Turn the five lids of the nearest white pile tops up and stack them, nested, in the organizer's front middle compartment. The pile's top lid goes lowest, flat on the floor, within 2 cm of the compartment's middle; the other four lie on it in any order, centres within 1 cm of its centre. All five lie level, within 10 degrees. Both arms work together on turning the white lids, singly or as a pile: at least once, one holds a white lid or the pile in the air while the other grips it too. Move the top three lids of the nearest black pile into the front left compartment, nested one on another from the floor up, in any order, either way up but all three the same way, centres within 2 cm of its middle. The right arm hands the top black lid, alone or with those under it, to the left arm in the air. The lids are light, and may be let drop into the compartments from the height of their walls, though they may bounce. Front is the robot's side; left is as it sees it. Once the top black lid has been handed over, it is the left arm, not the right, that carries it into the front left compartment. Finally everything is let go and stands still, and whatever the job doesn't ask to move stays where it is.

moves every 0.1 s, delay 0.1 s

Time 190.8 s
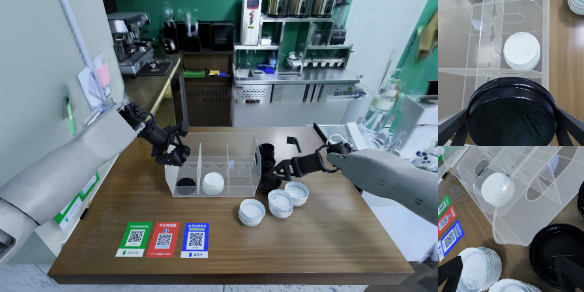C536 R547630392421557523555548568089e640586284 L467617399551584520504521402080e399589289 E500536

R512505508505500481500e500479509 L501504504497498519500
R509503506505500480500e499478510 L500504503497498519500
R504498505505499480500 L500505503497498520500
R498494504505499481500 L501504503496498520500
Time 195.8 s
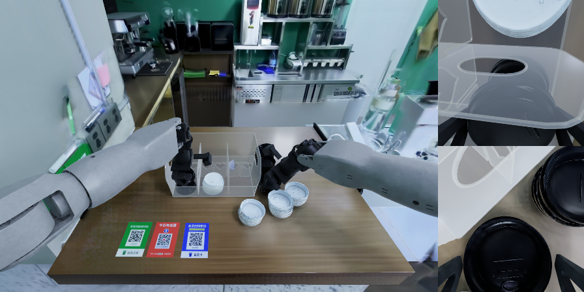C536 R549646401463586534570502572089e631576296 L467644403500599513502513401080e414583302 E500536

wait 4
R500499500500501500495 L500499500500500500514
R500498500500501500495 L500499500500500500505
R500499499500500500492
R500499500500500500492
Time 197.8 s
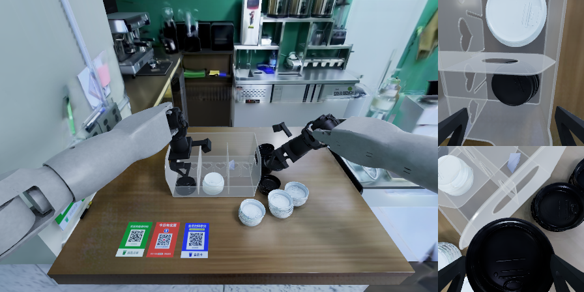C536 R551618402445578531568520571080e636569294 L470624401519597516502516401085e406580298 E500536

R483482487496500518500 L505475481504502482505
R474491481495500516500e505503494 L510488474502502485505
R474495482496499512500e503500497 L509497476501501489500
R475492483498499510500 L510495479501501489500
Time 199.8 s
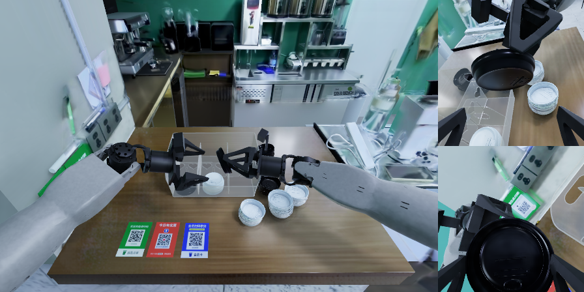C536 R503598373402495521509580559080e634592286 L491600369593527523515530406089e388607264 E500536

R488504491494499519500 L504497496503502481500
R493503496496500514500 L503500500502501486500e515522492
R498501499497501510500e489521493 L505502501501501490500e515518496
R499499500499500505500e492516494 L508500501501501495500
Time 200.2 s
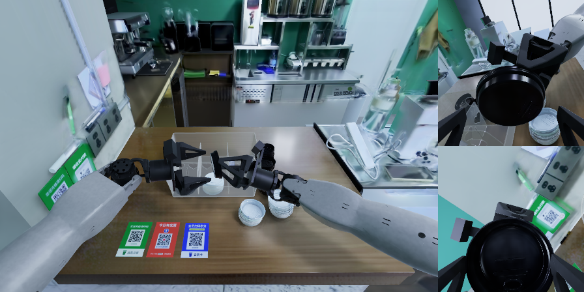C536 R499599369406473521487584553080e629602284 L493599367598502521519530407089e392615260 E500536

L508499502
R498504499 L507496503
L506496503
L505496503
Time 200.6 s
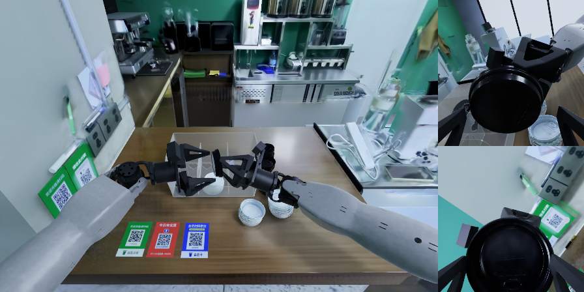C536 R499598369407470521485584553080e628606283 L496599367598500520519531407089e395618260 E500536

L505498503
Re498505497 L503498502
Re498505497 L501498502
L499498501
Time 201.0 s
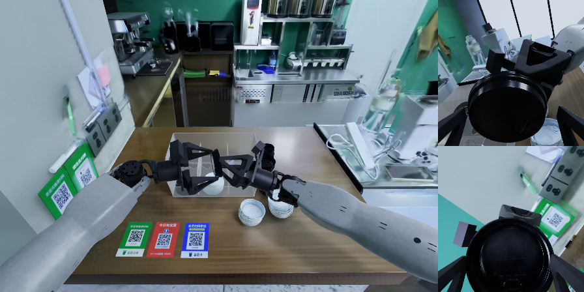C536 R499597369407470520485583554080e628606283 L498598368598500520519531407089e396618261 E500536

R500502499 L499498501
L499498502
R501498501 L499498501
R501498501
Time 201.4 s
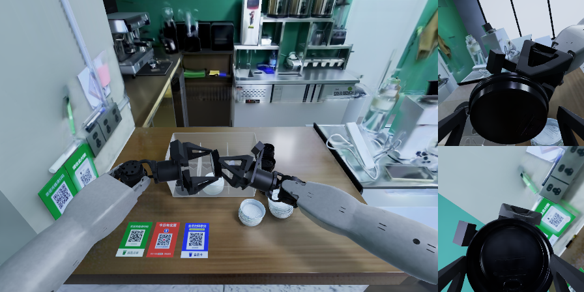C536 R499598369407471520485583553080e627607282 L498598368598500520519531407089e396618262 E500536

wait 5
L501499502
L503499503
L507498504
L511499503
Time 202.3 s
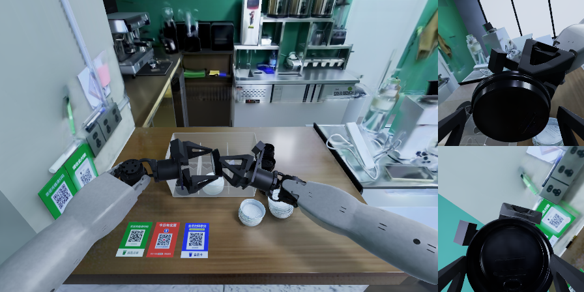C536 R499598369407470520485583553080e627607282 L498598369598501521520531407089e396618262 E500536

L511499502
L508499501
Re498504497 L504500501500500499495
Re498505497 L501500501500500500495
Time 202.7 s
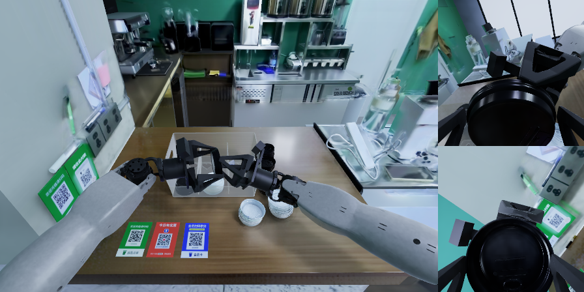C536 R499598369407470520485583553080e627607282 L501598370598500521520531407088e398618264 E500536

L500500500500500500492
L501500499500500500492
R500498500 L501500499500500500492
R500497500 L500500500500500500492
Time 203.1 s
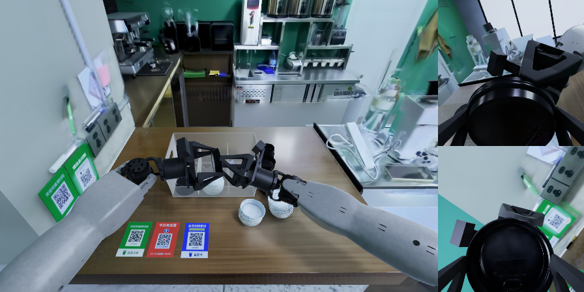C536 R499597369407470520485583553080e627608282 L501598370598500521520531407080e399619264 E500536

L500500500500500500495
L501500499500500500495
R500500500500500500514 L500499500499500500506
R500499500500500500510
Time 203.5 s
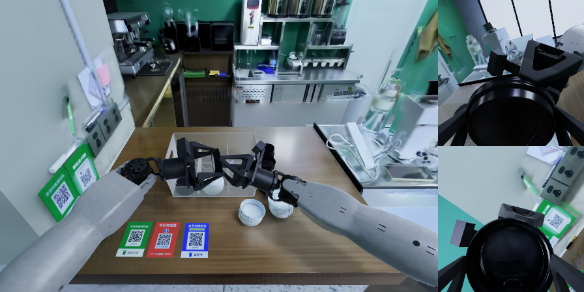C536 R499598369407470520485583553083e627608282 L501598370598500521520531407080e399619264 E500536

R499499499500500500507
R500498500
R501498501
hold
R504498500 L497499499
R507498501 L494499498
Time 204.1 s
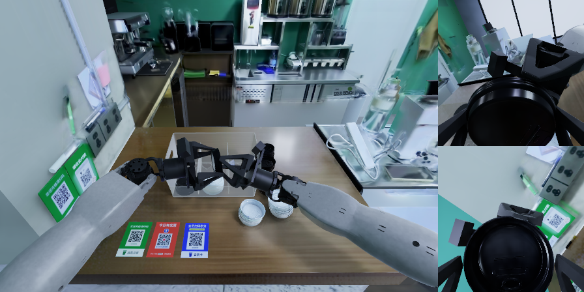C536 R499598369407470521485583553089e627608281 L501598370598500521520531407080e398619264 E500536

R511499503 L490499499
R515498504 L487499499
R516498501 L486501504499499506500
R516499499 L485500510498498510500
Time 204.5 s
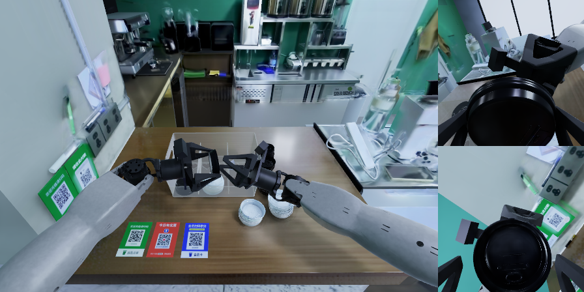C536 R502598370407471520485583553089e628608280 L499599369598502520519530406080e397617264 E500536

R518499496e510502487 L480498519498498516500
R520500494e512503485 L476494526498498519500
R520502492 L472493531498497519500
R520503491 L472493531498497518500
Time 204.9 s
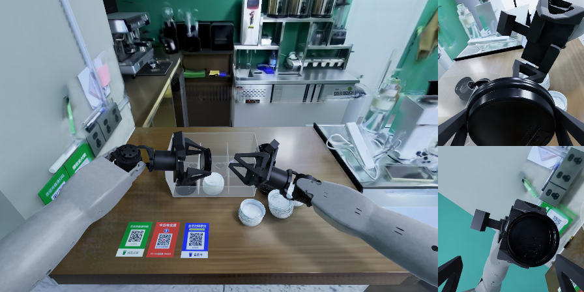C536 R510597369407470521485583554089e632608277 L491601376595524522514529405080e394610268 E500536

R516501494 L480496522499498512500
R514500495 L481499522499498512500
R514499495 L477506524497498515500
R511498495 L480506522497497513500
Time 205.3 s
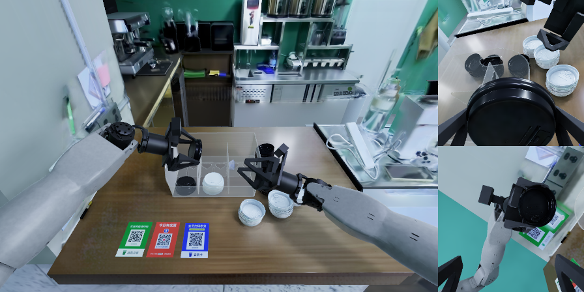C536 R516599367407471521486584553089e637607273 L483602385587544523510528405080e393601276 E500536

R511498496e506501491 L480499523499497512500
R511498497e505502491 L479505524498498516500
R507501496 L485504519498498512500
R504503496 L489504516498498512500e510489515
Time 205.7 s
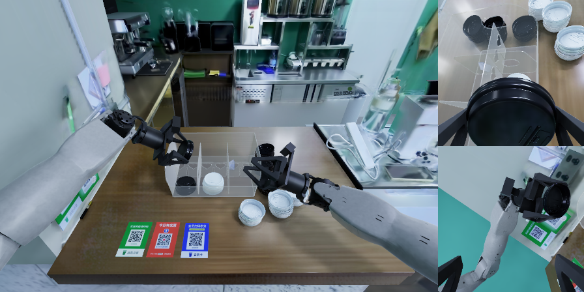C536 R520597366407470522486583554089e639607270 L474607394575562523508526404080e394595282 E500536

R503500497 L487512515497499516500
R503498498 L487515517497498519500
R502498499 L492512513497498519500
L496507509497497519500
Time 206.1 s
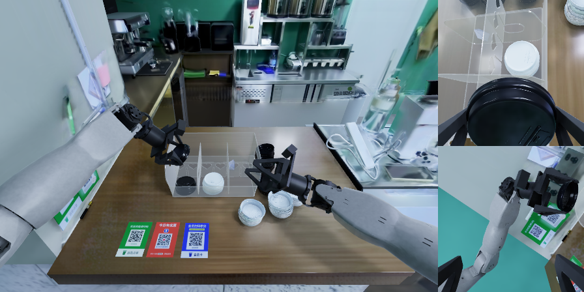C536 R521598365407471521486583553089e640607269 L468615399557579521505522403080e398590288 E500536

L500506505497497519500
L501506503497498519500
L501506503496499519500
L501503504496498520500
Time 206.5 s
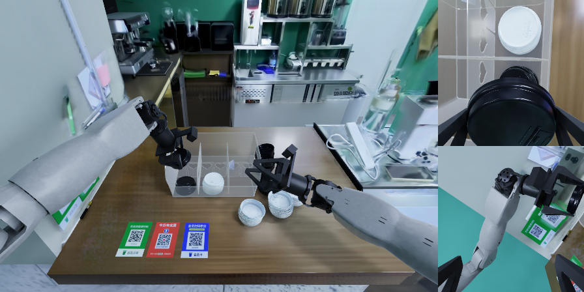C536 R521598365407470521486583553089e640607269 L467621400531593517503517402080e402584294 E500536

L502501504497498520500
L504500504498499516500
L503500505499499513500
L501500504499499508500
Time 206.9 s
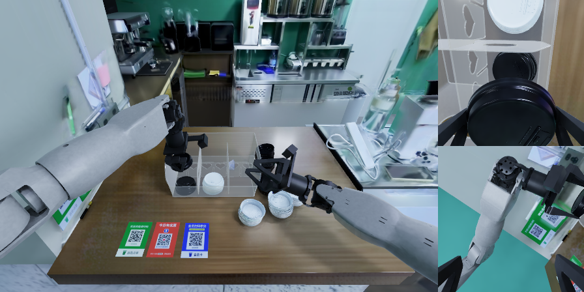C536 R521598365407471521486583553089e640607269 L467624400506599513501513401080e408579300 E500536

L501501502500499503500
L500503502
L498504502e499492502
L498505502e499491502
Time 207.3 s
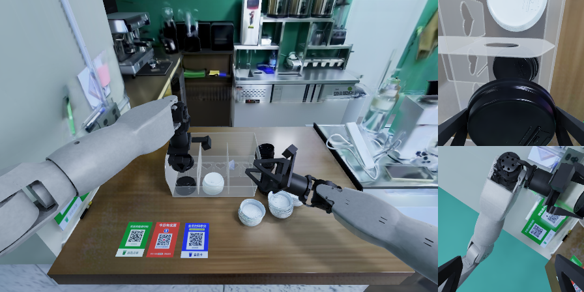C536 R521598365407470521486583553089e640607269 L468627401501599512501512401080e411577302 E500536

L498502501
Re498503498 L498496503
Re498503498 L499496502
L499496502
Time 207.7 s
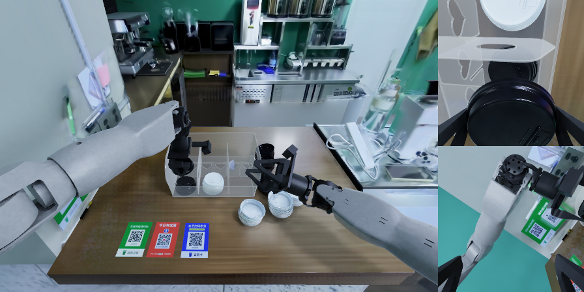C536 R521598365407471521486583553089e640607269 L467629400500599511501511401080e410576302 E500536

L499496502
R499498501 L499496502
R500498501 L499496502
L499497501
L499498501
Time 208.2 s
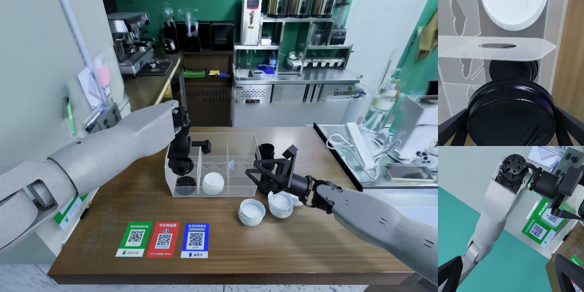C536 R521598365407470521485583553089e640607269 L467629400500599511501511401080e410576302 E500536

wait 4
L500501501502500501500
L500503502504500501500
L500509503509500501500
L501513503514500500500
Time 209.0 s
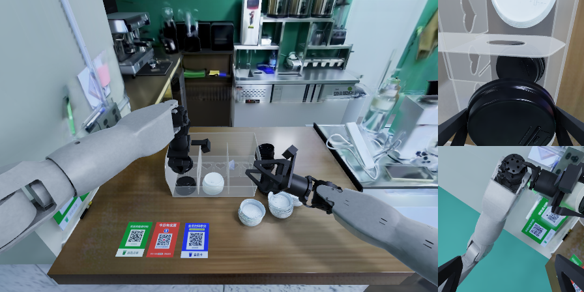C536 R521598365407470521485584553089e640607269 L467628403499598518502518402080e409577301 E500536

L501520500515500500500
L499523498513500501500
L499517497507501501500
L502514497506501500500
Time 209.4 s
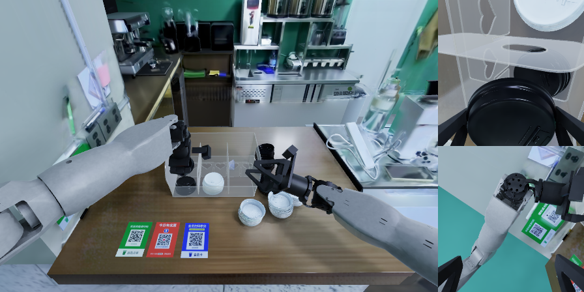C536 R521598365407470521485584553089e640608269 L467634405499593538502538407080e405583296 E500536

L502509501508500500500
L501507501507500500500
L501508498504500500500
L501508499503500500500
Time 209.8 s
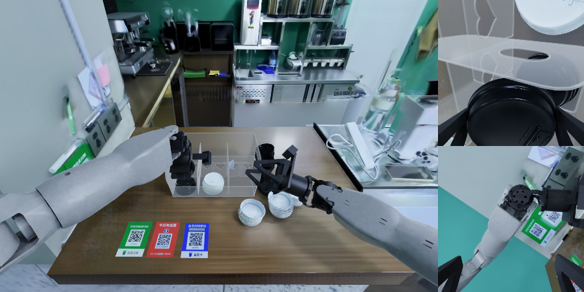C536 R521598365407470521485584553089e640608269 L467636406499588547501547412080e403587294 E500536

L501510499504501501500
L501508500504501501500
L502507499
L502505499e503509497
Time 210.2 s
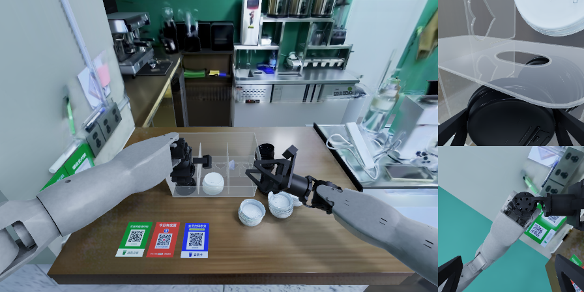C536 R521598365407470521485584553089e640608269 L467639407499585552501552415080e402589292 E500536

L502502500e503508497
L503503498
L504505496
L503504497
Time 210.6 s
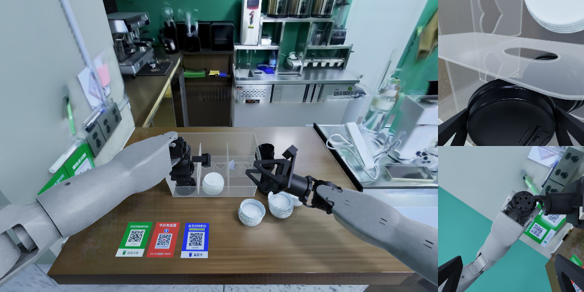C536 R521598365407470521485584553089e640608269 L466638408498584554502554416080e403591291 E500536

L503503497
L503502498
L502500499
hold
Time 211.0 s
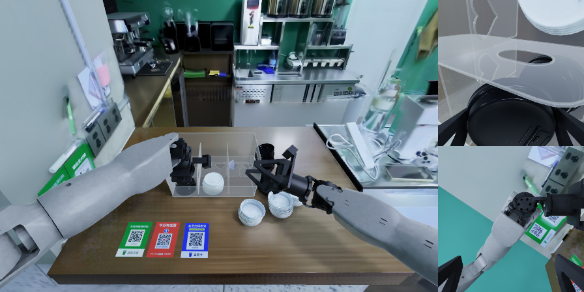C536 R521598365407470521485584553089e640608269 L467639407499585553501553415080e403591291 E500536

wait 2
L500501500
L500503500
L500506500
L500507500
L500506500
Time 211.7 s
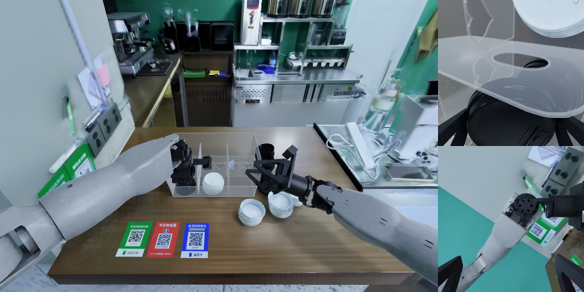C536 R521598365407470521485584553089e640608269 L467640407499585553501553415080e403592291 E500536

L500504500
L500504500
L500503499e501507497
L500502498e501507496
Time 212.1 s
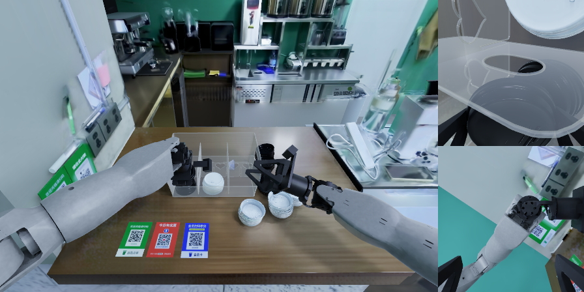C536 R521598365407470521485584553089e640608269 L467643406498585552501552415080e404594291 E500536

L501504496
L501502496
L500501497
L501500497
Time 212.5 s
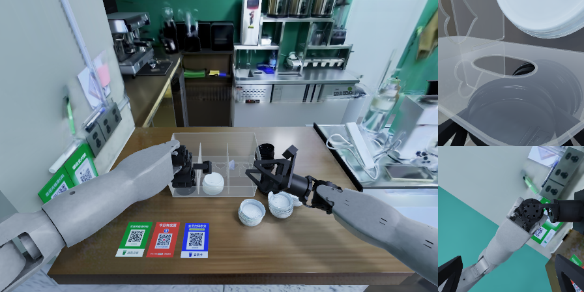C536 R521598365407470521485584553089e640608269 L467644406498585553501553415080e404595290 E500536

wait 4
L499497500
L498494502
L498488502
L498484502
